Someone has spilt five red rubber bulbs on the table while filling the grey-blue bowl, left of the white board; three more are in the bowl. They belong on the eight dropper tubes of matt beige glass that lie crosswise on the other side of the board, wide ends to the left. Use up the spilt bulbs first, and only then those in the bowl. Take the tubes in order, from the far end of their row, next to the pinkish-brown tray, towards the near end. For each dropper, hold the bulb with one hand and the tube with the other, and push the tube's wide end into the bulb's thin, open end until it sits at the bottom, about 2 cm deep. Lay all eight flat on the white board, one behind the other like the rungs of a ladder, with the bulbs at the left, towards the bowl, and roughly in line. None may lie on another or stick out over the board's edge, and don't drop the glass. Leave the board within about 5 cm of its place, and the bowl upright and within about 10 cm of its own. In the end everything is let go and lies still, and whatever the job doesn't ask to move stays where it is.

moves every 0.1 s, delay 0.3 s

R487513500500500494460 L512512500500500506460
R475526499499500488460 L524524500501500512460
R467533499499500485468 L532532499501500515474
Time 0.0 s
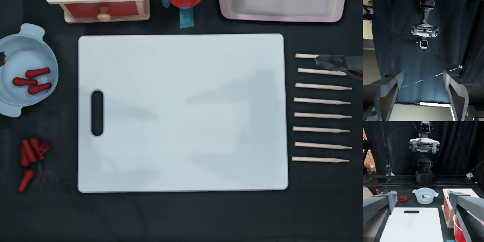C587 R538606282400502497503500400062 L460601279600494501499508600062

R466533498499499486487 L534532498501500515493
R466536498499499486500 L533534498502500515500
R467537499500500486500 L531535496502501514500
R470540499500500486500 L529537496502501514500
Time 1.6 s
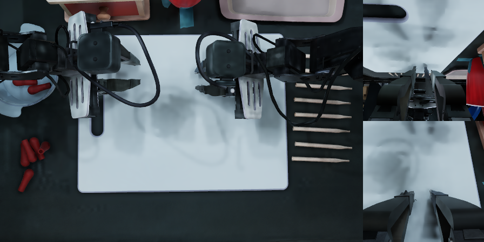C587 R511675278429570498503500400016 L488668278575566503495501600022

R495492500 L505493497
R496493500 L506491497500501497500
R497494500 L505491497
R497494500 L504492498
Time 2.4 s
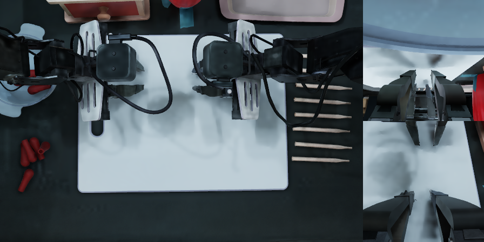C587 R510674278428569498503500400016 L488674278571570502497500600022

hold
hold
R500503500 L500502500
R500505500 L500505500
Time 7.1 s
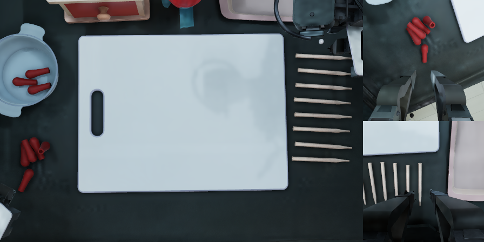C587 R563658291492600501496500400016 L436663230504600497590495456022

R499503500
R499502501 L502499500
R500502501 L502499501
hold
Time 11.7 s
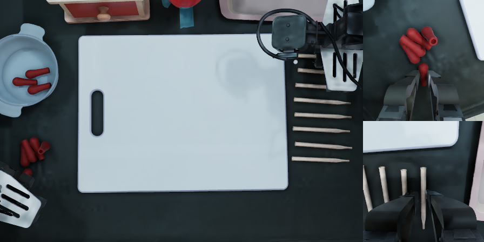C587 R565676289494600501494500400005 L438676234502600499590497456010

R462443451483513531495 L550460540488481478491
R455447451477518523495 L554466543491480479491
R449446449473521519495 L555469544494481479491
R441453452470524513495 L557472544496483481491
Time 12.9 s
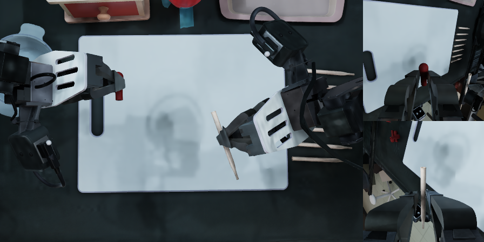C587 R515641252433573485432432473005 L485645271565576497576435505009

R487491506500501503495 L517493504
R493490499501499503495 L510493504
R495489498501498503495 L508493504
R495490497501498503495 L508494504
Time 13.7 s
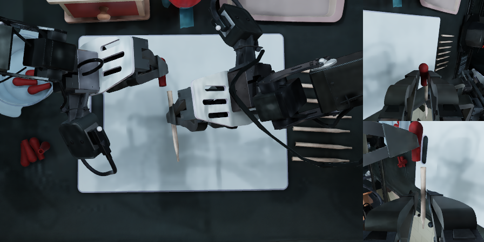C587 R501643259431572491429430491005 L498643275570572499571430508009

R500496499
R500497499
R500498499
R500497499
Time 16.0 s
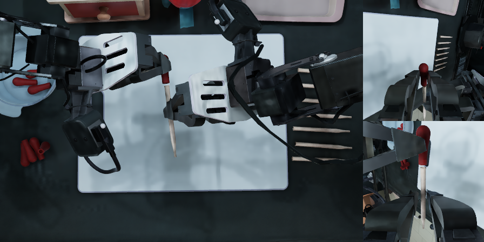C587 R500642261430571492429430491005 L499642275570571500571430508009

R500502527501507498495 L500498477500506499491
R499502531501507499495 L499499474500506499491
R500503525500506499495 L499498478500505499491
R500503525500506499495 L499499478499505500491
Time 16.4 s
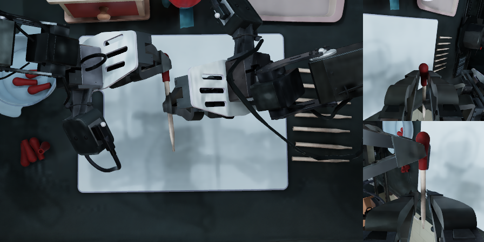C587 R500642264431572494429430493005 L499642275570571500571430507009

R501504518501504498495 L499500483499504500491
R502504513501502498495 L499500486499503500491
R500502506501501500495 L499500494500501500491
R499501500501500501495 L499501501500499501491
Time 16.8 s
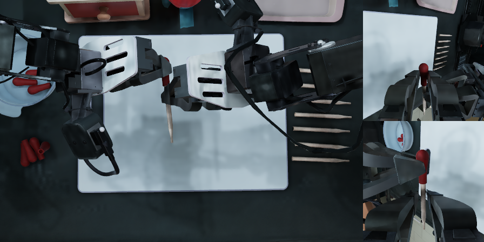C587 R500642266430572495429430495005 L499642274570571499571430506009

R500502501
R500502501
R500502502
R500502502 L499501498
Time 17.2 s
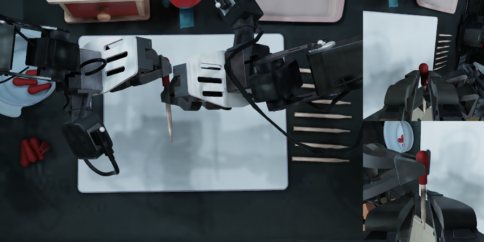C587 R499641266430572496429430495005 L499642274570571499571430506009

R501502502 L499501498
R501502502 L499501498
R501502502
R501502502
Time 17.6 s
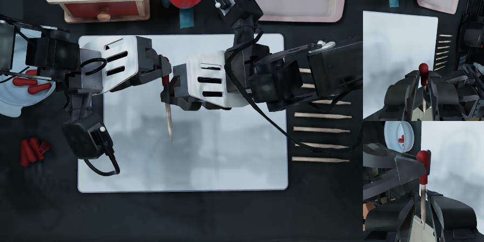C587 R499641266430571496429430495005 L499642275570572499571430507009

R501502500
R501502501
hold
hold
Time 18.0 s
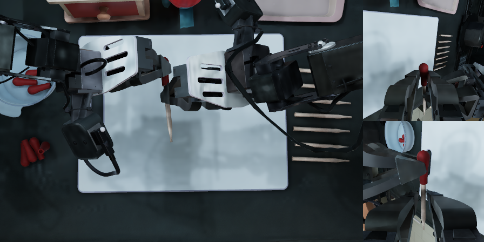C587 R499641266430571496429430494005 L499642274570572499572430507009

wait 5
R501502501
hold
hold
hold
R501501500 L500501500500500500516
R500501499 L500500499500501500516
R511506497504495497495 L494494500500500498512
R523512496508490494495 L489487503500500497500
R540503496519476494495 L479481500497498497500
R552492497529464494495 L470480495494497499500
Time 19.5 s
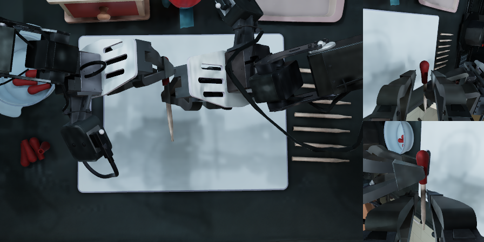C587 R500642266431572496428431492005 L498642274570572499572431507023

R547502511532460488495 L461488486490495504500
R538520522533460482495 L456497478488495508500
R527536533529460477495 L454507472488494512500
R522542538526459473495 L456511471488494515500
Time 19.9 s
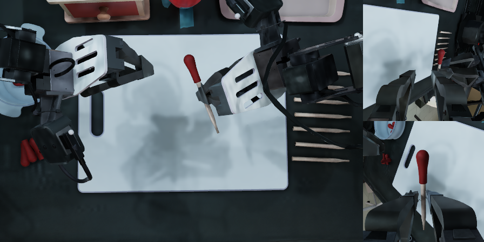C587 R514644268438578496433445450005 L490637272571571497570430512024

R516545534518462473495 L458516470489493518500
R510542530511465474495 L459519470490493520500
R505535521504474479495 L461521468493493522500
R503531515501481484495 L463522468495492524500
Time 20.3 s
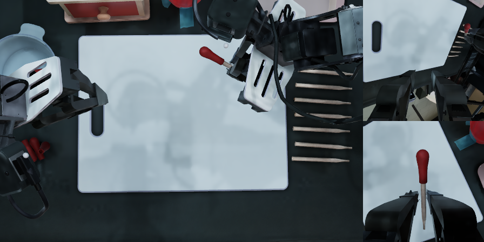C587 R525656281462593502467489406005 L474639261560579490578444528024

R499524506499489489495 L466525467499493525500
R497520501498494492495 L470524466502494524500
R496515498498498495495 L474527465505495523500
R495512497499500497495 L478528464508496523500
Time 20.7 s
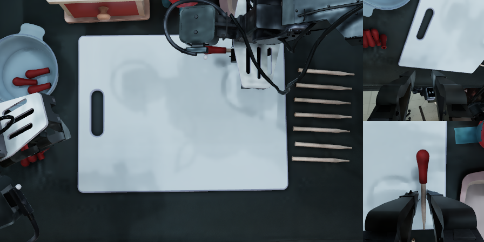C587 R528670290488599502501502400005 L458648247534593487587474542024

R496509497 L491528469508496519500
R495507498499501499495 L503527474508497514500
R495505497 L512521482505498508500
R495504497499501499495 L515517487503499505500
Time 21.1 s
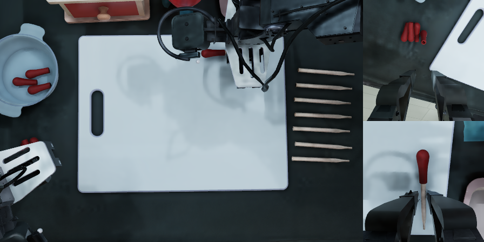C587 R528674290493600501503501400005 L450658236510599494588494546024

R494501497 L512508494
R495500497 L508502497
R495500497 L506498499
R495500497 L505498500
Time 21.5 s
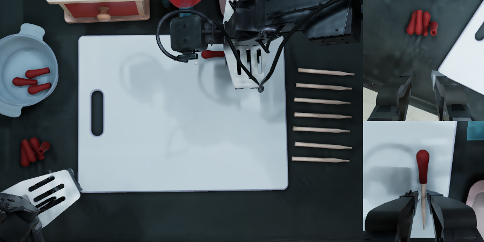C587 R528676290495600501503501400005 L451666230498600500588501548024

R495500497 L506497500
R496500497 L505498500
R498500498 L504498501
L502499501
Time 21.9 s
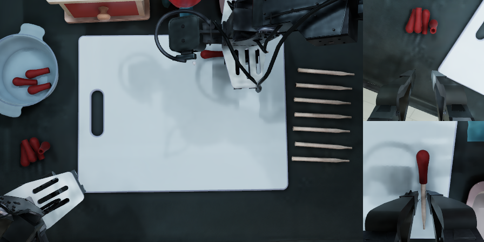C587 R528676290495600500503501400005 L452666229498600500588502548024

L502499501
L502500501
L502500501
hold
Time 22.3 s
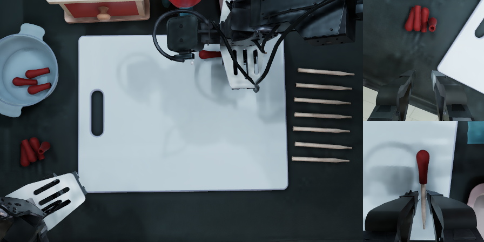C587 R527676290495600500503500400005 L453666229498600500588502548024

hold
hold
hold
R499500500500500500514
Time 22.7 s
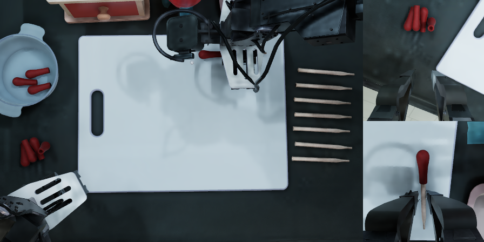C587 R527676290495600500502500400005 L453666229498600500587502549024

R500500500500500500512
R501486499501500504508
R501472499501500507500
R512453491501498511500
R526443483501496512500
R539441476501494513500
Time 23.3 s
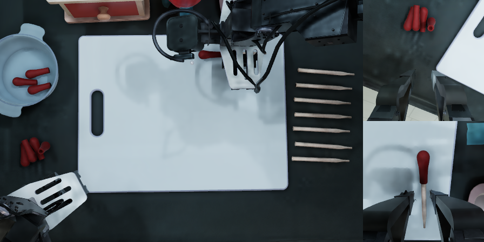C587 R527674289493600500502500400016 L453666229498600500587502549024

R547445473500494512500
R556455477500495512500
R564463482499496512500
R570488497499501506500
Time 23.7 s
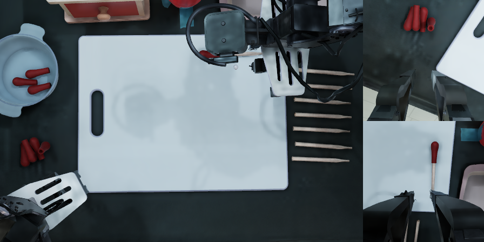C587 R535654283477597500507501400016 L453666229498600500587502549024

R572510511499507501500
R557536523499514485500
R541550529499519473500
R516547521498514470500
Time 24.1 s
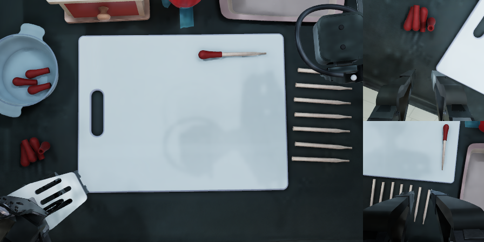C587 R557642279464593497510501400016 L453666229498600500587502549024

R498538512498507473500
R493521504498502484500
R495509502499501493500
R499503502
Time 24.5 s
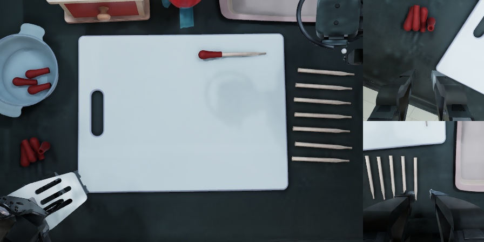C587 R568656287489599501493500400016 L453666229498600500587502549024

R501502502
R501502502
R500502502
R501501502
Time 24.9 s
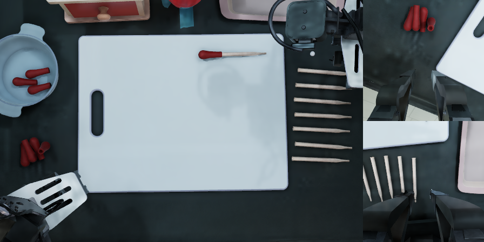C587 R566659287499600500492500400016 L453666229498600500587502549024

hold
hold
hold
hold
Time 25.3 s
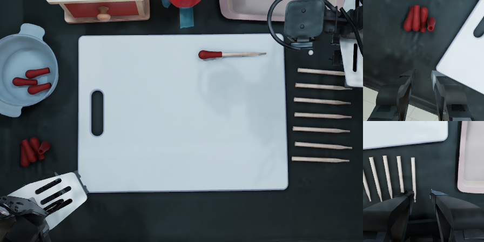C587 R566660287500600500492500400016 L453666229498600500587502549024

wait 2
R499493488501494509500 L495501508500500497494
R498487475501488517500 L489503516499501494494
R500491465499485524500 L484505524498502490500
R501498463498486526500 L482506527498503488500
R503520486498499512500 L487512521500502493500
R504539507499511498500 L491517514502501499500
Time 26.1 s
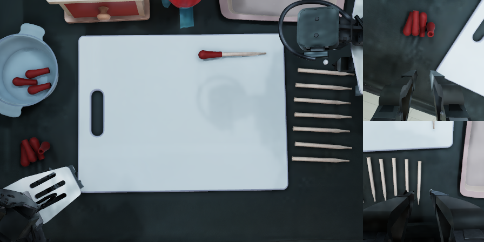C587 R565657283486599500500500400016 L451666232503600499588498547019

R505544518499515489500 L494519508503500503500
R505540516499512486500 L495520506504500504500
R506533508500506485500 L495518505504500505500
R504526502500502486500 L496515504503499504500
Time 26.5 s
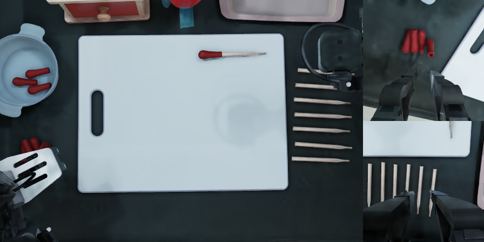C587 R565663279474596498500498400016 L448670238511599498589491545019

R502518499500501490500 L498512503502499503500
R501514499500501492500 L498510503502499503500
R500510499500500494500 L499507502
R500508499500500496500 L499506501501500502500
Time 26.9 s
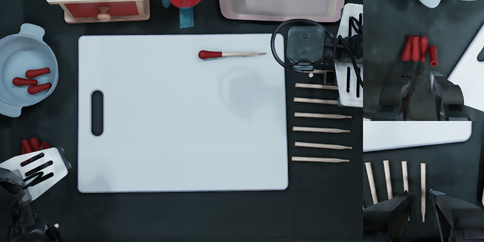C587 R567674282491600500492499400016 L447675239506600502589493545019

R501505499500500497500 L500505500
R501505499 L500505501501499502500
R501503499 L498503505
L496502509
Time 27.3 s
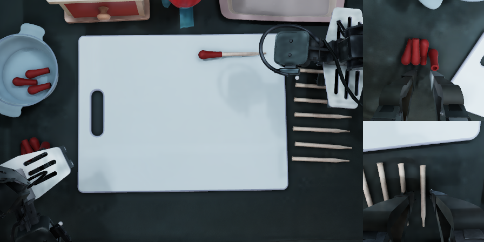C587 R567678282498600501491500400016 L447677239504600503589495545019

L493502513
L490501515
L491500515
L490501515
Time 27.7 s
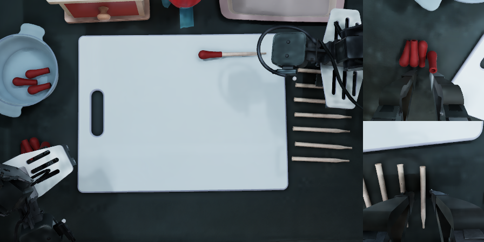C587 R567678282499600501491500400016 L447678240503600504589495546019

L489501516
L489502517
R500500499499500499490 L491503513501500501490
R501500499500500499490 L493503508501500501490
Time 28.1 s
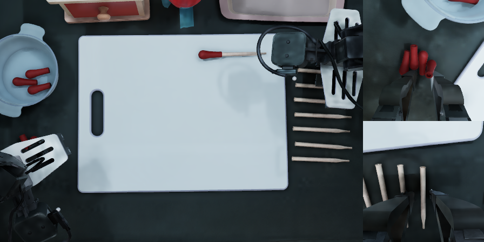C587 R566678282499600501491500400016 L445677244504600503589495546018

L494502505501501501495
L495501504
L495502504
L495502503
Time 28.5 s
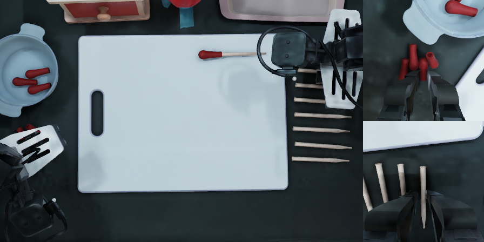C587 R567679282499600500491500400006 L444678247504600503589495546010

R500500500500500500507 L496502503
L497501502
L498501502
L498501501
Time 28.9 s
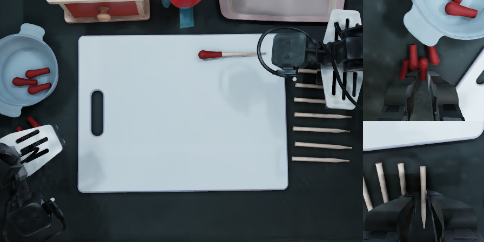C587 R567679282500600500491500400006 L443678247504600503589495546009

hold
hold
R498487500500501508490 L500490500498500496491
R497475499500502516494 L500479500495501492491
R484463490498508524495 L512464504492503484492
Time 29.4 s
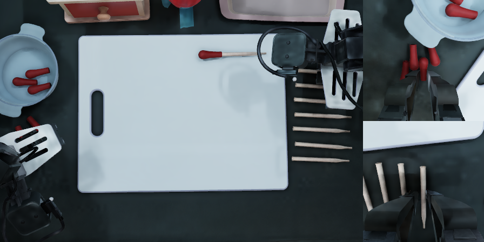C587 R567679282500600500491500400006 L443678248504600503589495545009

R472457482496513528495 L523455510490504478493
R458458473491519526495 L537454518492504475493
R451462470488523522495 L545456524495505474493
R443464469483527519495 L550462528500506475493
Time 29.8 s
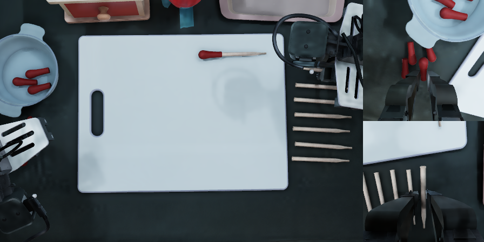C587 R562669280479598499483496401005 L444670249515599498589487543007

R440466468480529517495 L553465529503507477493
R437469469476531514495 L556468528507508479493
R435470469475530513495 L560466527508508479493
R433473472474529512495 L563468526510508480493
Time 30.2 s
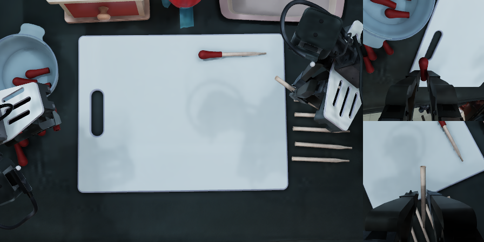C587 R546656269454589494455471415005 L458657259542590493586463536007

R432473474474528511495 L565471526511507482493
R433476485477525510495 L563475521510506485493
R435480495480522509495 L562479516509506488493
R450486508489515507495 L551484508505504491493
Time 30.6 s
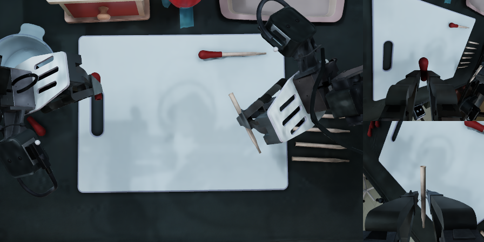C587 R524647258440579489432442455005 L476648269561580497578441519007

R464491519496510504495 L542488503502501494493
R480493516500505503495 L527491500500500496493
R490494510 L516490498499499497493
R496494503 L510491499498499497493
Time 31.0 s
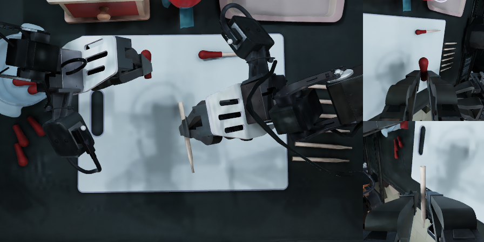C587 R504643255432572489429431488005 L493644276568573501573432507007

R497493502 L508491499498499497493
R498494501 L508492499499499497493
R498494501 L508491499499499497493
R498495502 L506493499
